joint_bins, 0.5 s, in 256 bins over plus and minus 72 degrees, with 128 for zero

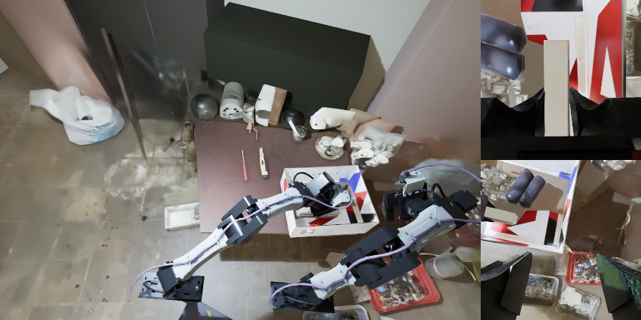R joints -58 102 90 -57 -45 -71, 288 -509 286, 73 15 -67, 31 -94 13, 83. L joints -55 153 129 -24 23 18, 315 -332 105, 3 -72 -69, -99 -11 7, 27. Camera -98 7 1093, 54 1 -84, 7 -100 3

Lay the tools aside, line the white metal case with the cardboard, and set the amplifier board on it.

128 128 128 128 128 128 247 129 135 126 137 129 129 0
